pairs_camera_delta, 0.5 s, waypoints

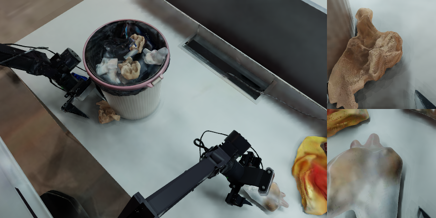R 277 245 817, 69 60 41, -49 80 -35, 86. L -248 -8 968, 65 67 36, -54 74 -40, 87. Camera 866, 0 -47 -88

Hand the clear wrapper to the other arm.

R: position x=+22 y=+10 z=+10 rotation rx=+1.0 ry=-0.4 rz=-1.1 grip=-70 | L: position x=+5 y=+42 z=-18 rotation rx=-0.8 ry=-4.4 rz=-7.0 grip=+1
